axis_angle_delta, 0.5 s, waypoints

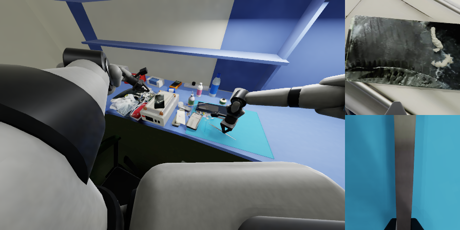R 418 -269 26, -10 1 -100, 69 -72 -7, 8. L 639 223 193, 11 -69 -71, -99 -16 0, 0. Base. Camera 63 61 537, 70 0 -71, -1 -100 -1

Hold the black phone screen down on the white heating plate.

right position: -0.1 -0.1 -0.9; rotation: -0.22 0.95 -0.23 0.1; gripper: 0.2
left position: 0.0 0.0 0.1; rotation: 0.43 0.19 0.88 0.1
base: 0.0 0.0 0.0
